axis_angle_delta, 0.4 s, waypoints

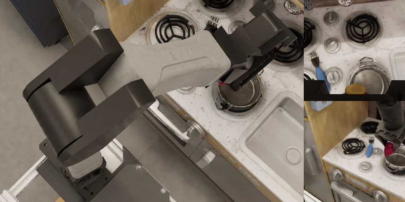R 359 -77 84, 51 -3 -86, -10 -99 -2, 33. Camera 61 -137 824, 18 17 -97, 70 -71 0

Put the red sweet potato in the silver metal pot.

position: 1.0 -2.4 1.2; rotation: -0.08 -0.58 0.81 5.5; gripper: 0.0
